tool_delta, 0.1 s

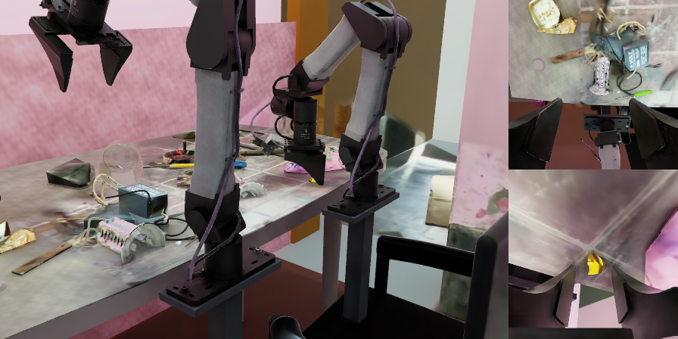R 160 429 1302, 0 100 -1, 4 1 100, 47. L -292 134 944, -38 87 30, 64 2 77, 87. Camera 443, 0 30 95, 100 0 0

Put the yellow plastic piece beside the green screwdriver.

R500500500500500500457
